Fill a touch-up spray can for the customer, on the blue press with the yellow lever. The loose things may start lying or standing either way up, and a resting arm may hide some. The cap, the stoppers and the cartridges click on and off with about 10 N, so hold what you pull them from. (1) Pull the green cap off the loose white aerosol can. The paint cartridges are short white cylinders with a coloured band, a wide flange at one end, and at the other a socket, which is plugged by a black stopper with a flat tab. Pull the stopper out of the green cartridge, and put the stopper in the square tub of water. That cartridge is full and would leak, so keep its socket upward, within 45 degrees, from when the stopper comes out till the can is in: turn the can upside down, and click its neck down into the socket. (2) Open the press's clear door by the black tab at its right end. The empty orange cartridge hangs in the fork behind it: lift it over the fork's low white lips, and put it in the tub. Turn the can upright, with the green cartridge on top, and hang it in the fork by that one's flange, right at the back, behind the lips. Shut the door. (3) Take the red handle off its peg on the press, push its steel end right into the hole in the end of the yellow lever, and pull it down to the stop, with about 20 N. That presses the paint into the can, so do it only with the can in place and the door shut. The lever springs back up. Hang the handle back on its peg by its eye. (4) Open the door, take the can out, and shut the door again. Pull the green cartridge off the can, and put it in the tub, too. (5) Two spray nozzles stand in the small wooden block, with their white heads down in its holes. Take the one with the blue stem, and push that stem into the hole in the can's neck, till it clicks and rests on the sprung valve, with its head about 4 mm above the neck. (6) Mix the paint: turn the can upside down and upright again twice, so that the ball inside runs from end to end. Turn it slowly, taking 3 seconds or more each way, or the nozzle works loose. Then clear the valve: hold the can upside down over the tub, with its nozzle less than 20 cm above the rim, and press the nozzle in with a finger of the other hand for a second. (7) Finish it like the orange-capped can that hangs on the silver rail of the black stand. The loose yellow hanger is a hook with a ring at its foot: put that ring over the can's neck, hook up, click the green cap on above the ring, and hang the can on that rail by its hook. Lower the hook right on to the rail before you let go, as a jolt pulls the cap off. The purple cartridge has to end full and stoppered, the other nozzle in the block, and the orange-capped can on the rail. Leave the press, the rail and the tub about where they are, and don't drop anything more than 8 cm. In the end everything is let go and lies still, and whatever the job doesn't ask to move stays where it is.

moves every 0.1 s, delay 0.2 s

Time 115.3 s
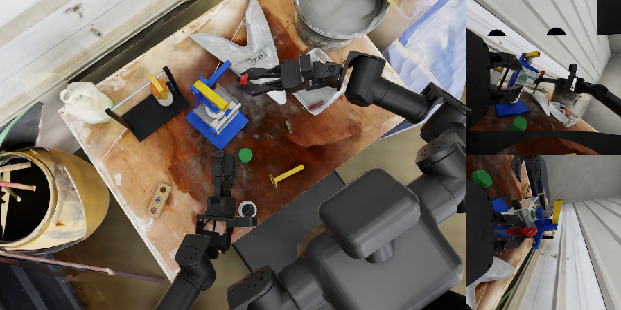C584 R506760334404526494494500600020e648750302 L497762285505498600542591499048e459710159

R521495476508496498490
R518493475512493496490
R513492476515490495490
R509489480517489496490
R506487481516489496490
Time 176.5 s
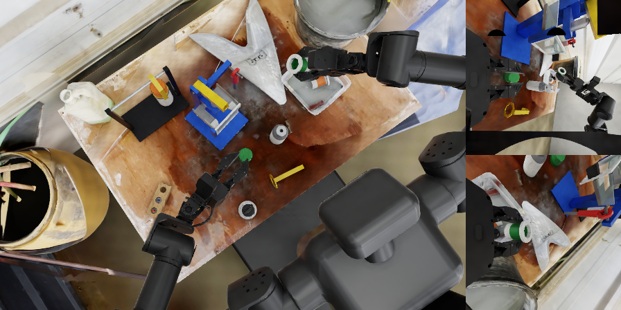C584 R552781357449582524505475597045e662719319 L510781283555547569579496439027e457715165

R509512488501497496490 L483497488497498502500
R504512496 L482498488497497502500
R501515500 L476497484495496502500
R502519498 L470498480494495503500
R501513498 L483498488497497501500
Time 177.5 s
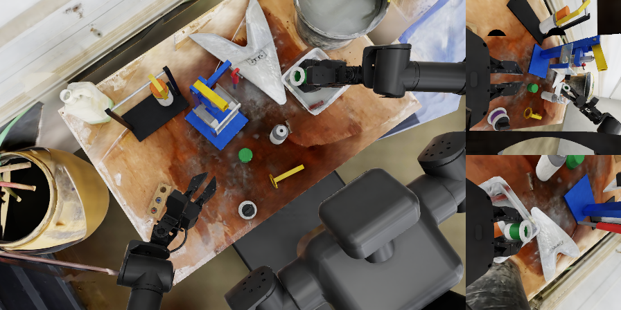C584 R557793352454586523499473596045e664720317 L484779267540562567588493454020e460691155

R500501499500500500518 L475501483495495502500
R500501500500500500516 L468501481495494503500
R500501499499500500508 L480500488497496502500
R500501498 L480500488497496502500
R500500498 L474501485495495502500
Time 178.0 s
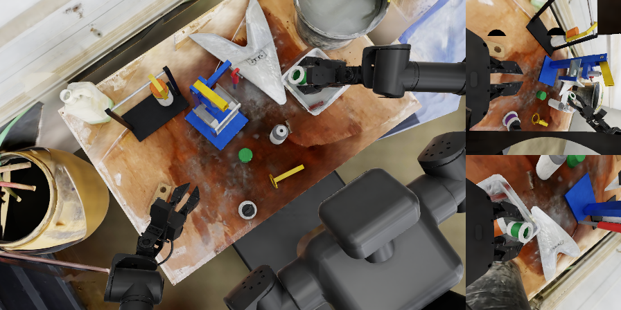C584 R557793352454586524499473596061e664720317 L471779259532569565592494461020e462681154

R499500498 L468501482494494503500
L480500489497496502500
R500500498 L479501489497496502500
R500499498 L474503486496494503500
R500498498 L470504485495494504500
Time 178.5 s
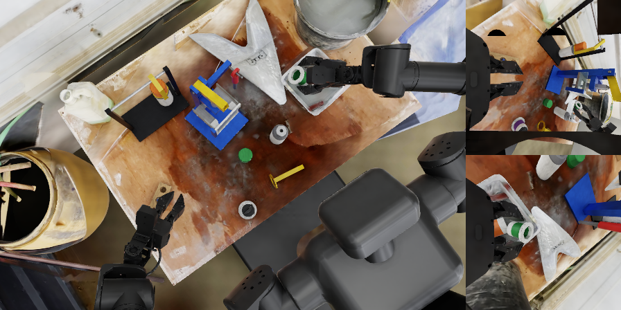C584 R557793352454586524499473596062e664720317 L460779253524575562595496469020e465676153

R500499498 L479503489496496502500
R501494498 L484506494498496501500
R502490498 L487510497498496501500
R502489500 L490511498498497501500
R503490502 L492508499498498501500
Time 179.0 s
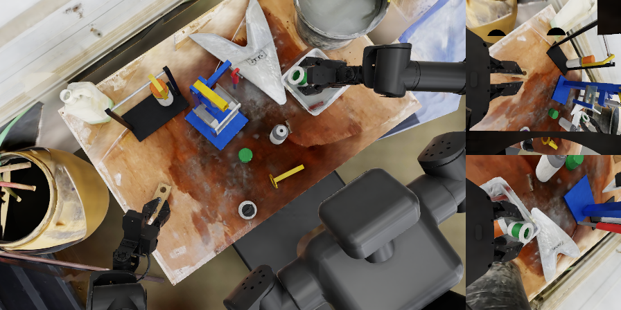C584 R557792351454586522499474597062e664719317 L448782248515579559597499477020e465674153

R502491502 L493507499
R502493502e501501499 L494506499499499500500
R502494502 L495506499
R501495499 L495505499499499501500
R501495499 L495505499499498501500
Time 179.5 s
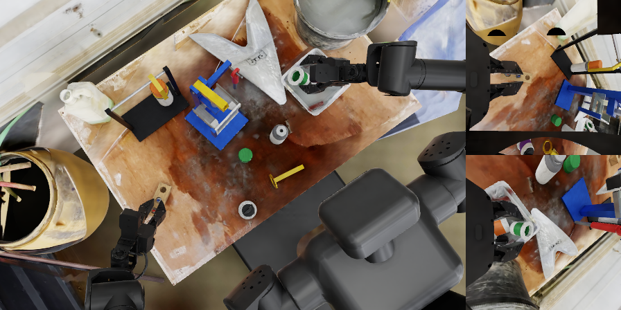C584 R558788351454586523499474596062e665718317 L444785248512581558598500480020e464677153

R502496500 L497504499
R502497501 L499503499
R501499501 L500502499
hold
hold
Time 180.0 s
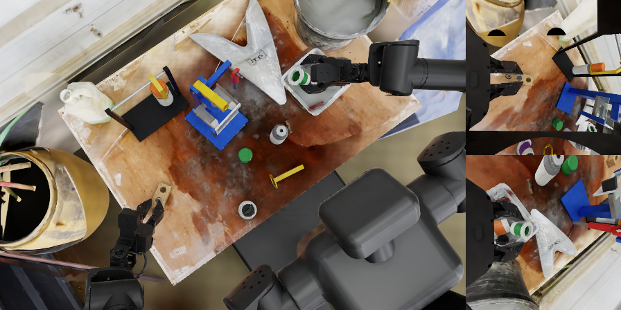C584 R558786350454586523499474597062e665717317 L442787248510581557598501482020e463678154

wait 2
L501506503
L502511506
L502511506
L500506503
L500505503
L500505504
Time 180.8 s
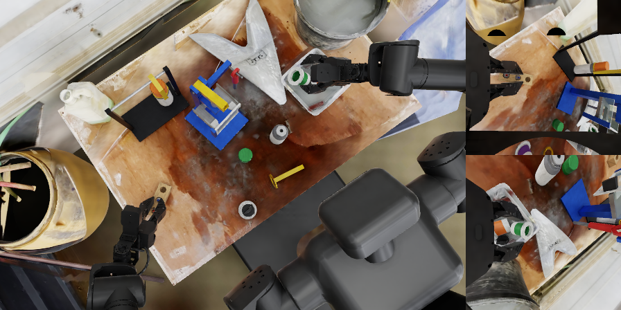C584 R558786351454586523499474596062e665717317 L443790249511581557598500482020e462681154

L500505504
L499505504
L500506504
L500505503
L500502501
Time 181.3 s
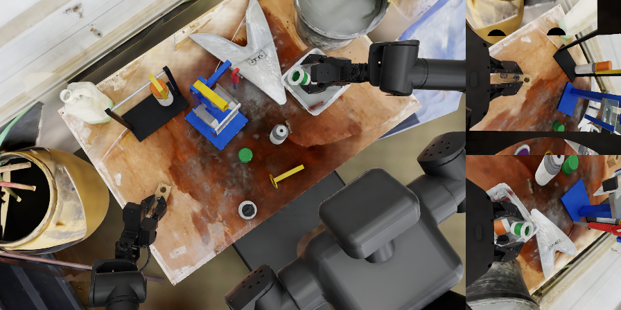C584 R558786351454586523499474596062e665717317 L443793251511581557598500482020e461684155

hold
L499500500499500500480
L499500500499500500480
L500499501500500500487
L501499500500500500495
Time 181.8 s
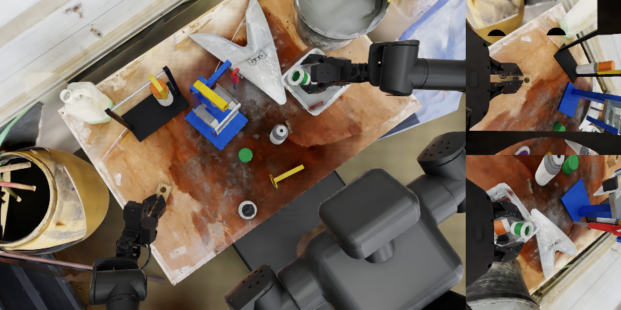C584 R558786351454586523499474596062e665718317 L443795252510582556598500482009e460686155

L501500500500500500495
L501500500500500500495
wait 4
R503504499497506496494
R505507498494513492493
R495507497493513494495
R492508499494512496500e464517512
R492512501496507498500e483496512
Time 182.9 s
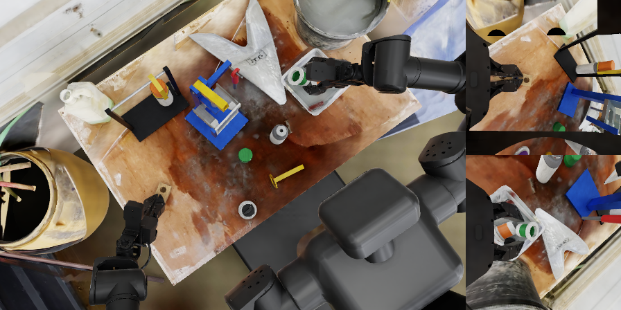C584 R562789350464590524507477597058e659725318 L443794252510582556598500482005e460686155

R493514507499502499500
R496511503
R498506500
R498503498499500500460e501490505
R498501497499500500460e501491505
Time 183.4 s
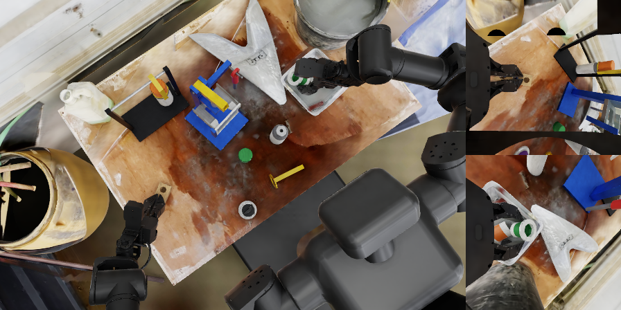C584 R559795352470592523516481597057e650729321 L444794252510582556598500482005e460686155

R499500500499500500460
R499500501500500500460
R499500501500500500460
R500500501500500500460
R500500501
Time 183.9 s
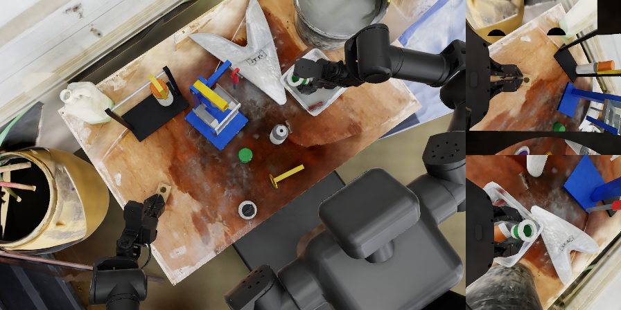C584 R559795351470593522516482597046e650727322 L444794252510582556598500482005e460686155

R499500500
R499500500
R499500500
R499500500500498503490
R499501500500496505490
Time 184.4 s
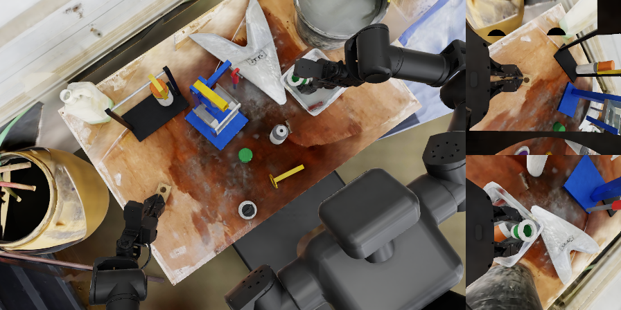C584 R559795351470593522516482597046e651726322 L444794252510582556598500482005e460686155

R501503499501494507490
R501504498501493508490
R503505496500493508490
R503506495499493507490
R505506496500493507490
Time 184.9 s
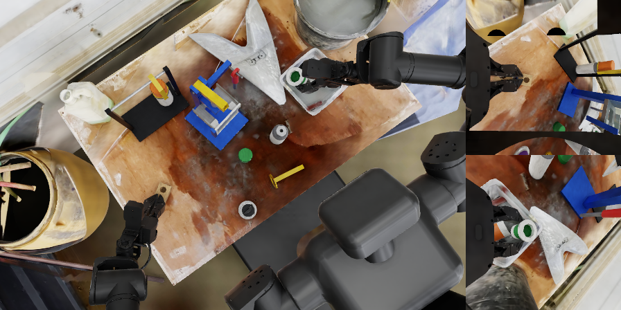C584 R557795351456588520509483598047e661719320 L444794252510582556598500482005e460686155

R504506496500493507490
R505508497499493507490
R503507497499493508490
R505507497500493507490
R504507496500493507490
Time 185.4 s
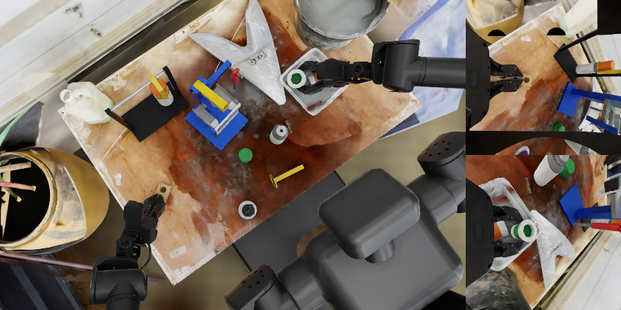C584 R556796350440579513498483598047e669710316 L444794252510582556598500482005e460686155

R503507497499493507490
R503507496499493507490
R503506496500493508490
R503506496500493508490
R503506497499495505490
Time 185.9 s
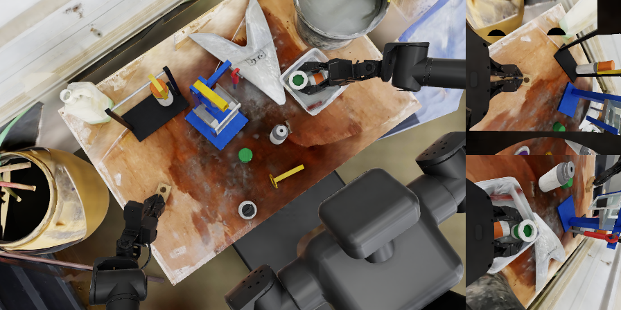C584 R556797349428569505488481597047e672708314 L444794252510582556598500482005e460686155

R502505498499498502490
R500502499500499501514
R500501498499500500509
R500501498499500500507
hold
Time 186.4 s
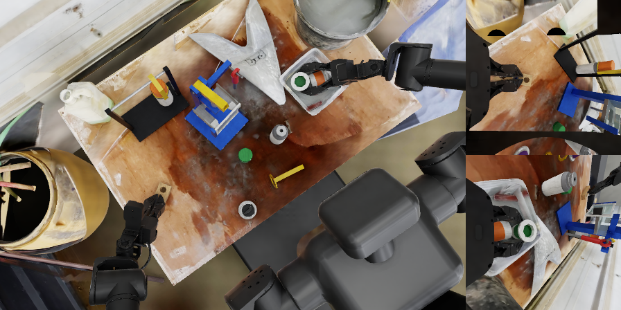C584 R557798349423564500483480596047e672710314 L444794252510582556598500482005e460686155

hold
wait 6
R505496500
R510492500
R516488501
R518486501
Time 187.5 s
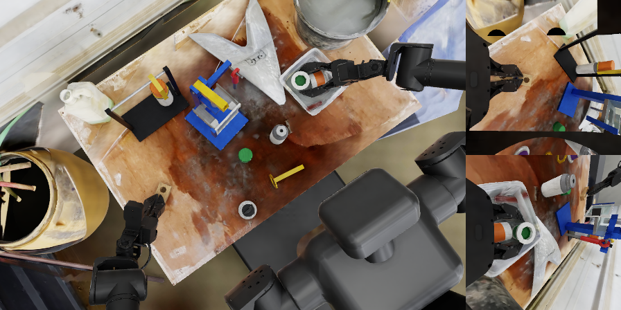C584 R558798348423564499483481597054e673708314 L444794252510582556598500482005e460686155

R512492501
R504498500
hold
hold
hold
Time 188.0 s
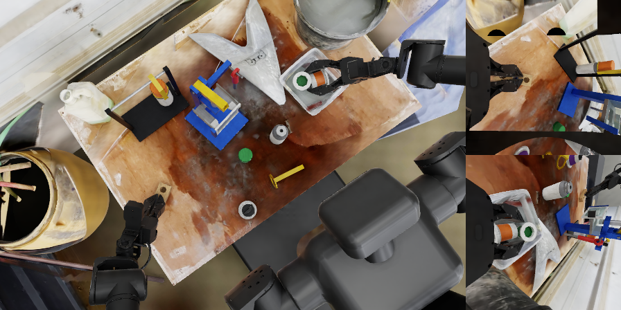C584 R563794348423564499483480597054e674701313 L444794252510582556598500482005e460686155

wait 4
R503486496497503503500 L500494500
R505472490493506506500 L500488500
R505475490494505505500 L499488501
R501481486491506506500 L499485502
R496481482488508509500 L500481502
R495484482488507509500 L504475511505500498495
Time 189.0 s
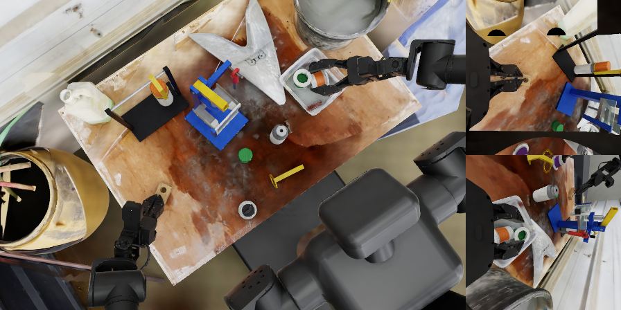C584 R564784345419558501492488599054e675692313 L444791251510582556598500482005e461683155

R495487483488506508500 L509472519510499495495
R496491487491505506500 L509478517509499495495
R495491486490505507481 L513484518509498494495
R493487484487507509481 L519484523512497492495
R495492487491504506485 L515491516509498494495
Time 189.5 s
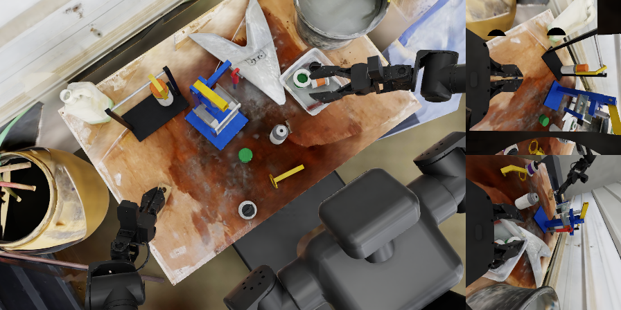C584 R561776338411545501505509600052e676689312 L447779258514574566599495484005e463680154

R495493487491503506494 L516492514508498494495
R492488485488505509500 L522488520511497492495
R494492486491503506500 L518492514508498494495
R494493487491503506500 L518492513508498493495
R492488486487504509500 L523487518511497490495
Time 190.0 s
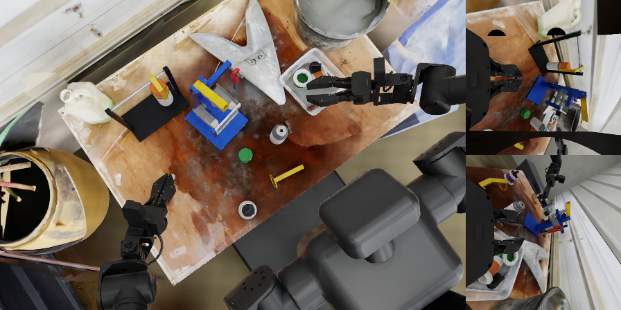C584 R558771331406534501512529595036e676690312 L456773268519559578598486487005e462684153

R493492486490503507500 L520492513507498492495
R493492487491503507500 L520493512507498493495
R491489485487503509500 L525488516510497491495
R494493487490502507500 L522493510507499492495
R493492488491502507500 L521492510507499491495
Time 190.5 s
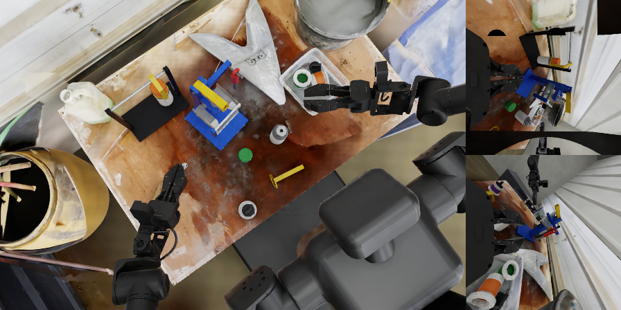C584 R555766325402522502512548587036e677694311 L466768275522542588596474488005e461689154

R491489485487502509500 L525488514510498489495
R493491487490501507500 L522492510507499492495
R493492488490501507500 L522492509506498492495
R491489486487501509500 L526487512509498489495
R492492488490501507500 L524491508507499491495
